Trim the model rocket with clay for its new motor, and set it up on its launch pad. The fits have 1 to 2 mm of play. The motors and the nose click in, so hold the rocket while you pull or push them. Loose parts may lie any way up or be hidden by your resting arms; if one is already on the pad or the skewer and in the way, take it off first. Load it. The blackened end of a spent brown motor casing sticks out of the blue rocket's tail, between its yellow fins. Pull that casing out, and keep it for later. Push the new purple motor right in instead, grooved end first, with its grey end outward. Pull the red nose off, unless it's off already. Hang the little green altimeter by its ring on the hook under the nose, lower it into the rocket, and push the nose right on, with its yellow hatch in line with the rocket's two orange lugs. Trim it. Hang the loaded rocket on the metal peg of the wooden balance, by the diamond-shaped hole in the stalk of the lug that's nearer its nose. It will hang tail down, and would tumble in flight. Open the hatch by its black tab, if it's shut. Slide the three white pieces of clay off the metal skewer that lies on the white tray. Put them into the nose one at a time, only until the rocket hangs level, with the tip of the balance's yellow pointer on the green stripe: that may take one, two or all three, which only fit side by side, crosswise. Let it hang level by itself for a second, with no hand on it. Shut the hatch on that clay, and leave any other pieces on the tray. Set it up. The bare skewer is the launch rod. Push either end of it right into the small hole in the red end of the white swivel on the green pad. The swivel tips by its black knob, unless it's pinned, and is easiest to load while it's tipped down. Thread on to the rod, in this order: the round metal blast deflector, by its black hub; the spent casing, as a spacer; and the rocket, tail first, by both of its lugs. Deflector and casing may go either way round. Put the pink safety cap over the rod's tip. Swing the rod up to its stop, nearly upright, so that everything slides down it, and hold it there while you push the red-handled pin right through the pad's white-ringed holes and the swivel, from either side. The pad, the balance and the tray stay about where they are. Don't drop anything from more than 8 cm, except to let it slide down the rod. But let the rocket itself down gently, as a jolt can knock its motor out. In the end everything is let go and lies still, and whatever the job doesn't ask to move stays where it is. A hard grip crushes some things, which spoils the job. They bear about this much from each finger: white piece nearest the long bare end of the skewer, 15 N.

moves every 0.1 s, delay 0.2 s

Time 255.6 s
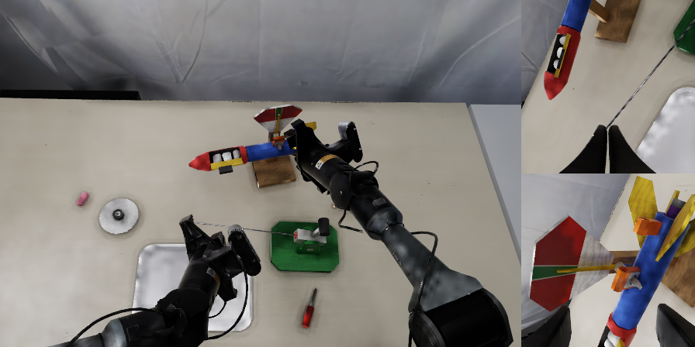C561 R529681364468558575536581453057 L491680313511566574552560439000

R482529508503507512500 L496506512496490487500
R477531503502505515500 L498509514496489487500
R473530499502503516500 L499511516496488487500
R474526497502501515500 L500511514496490488500
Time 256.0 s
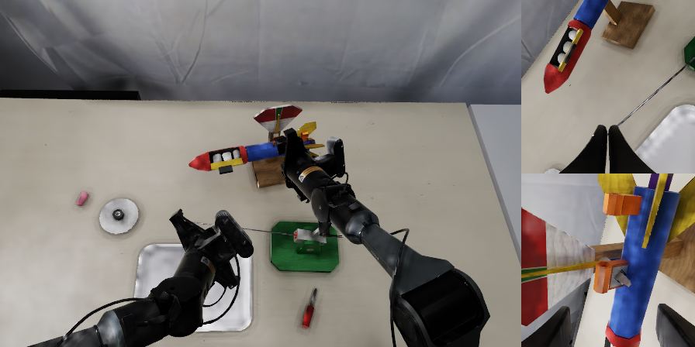C561 R523690366467552579521585452057 L491681317513566574566550444000

R483517498502500509500 L500510517496489486500
R492508500502499504500 L501509521496487484500
R498503501 L502509524495485482500
R499503501 L503508525496485481500
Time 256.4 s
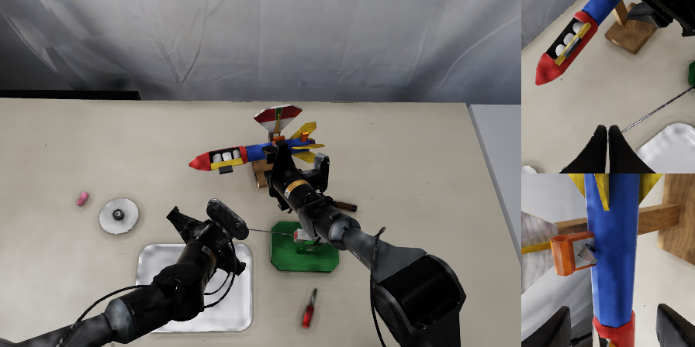C561 R517696364462547580508588453057 L491685323513568572580535452000

R500505501 L503508525496485481500
R500505501 L503509525496485481500
R500504501 L503508526496485481500
R501503500 L503508526496485481500
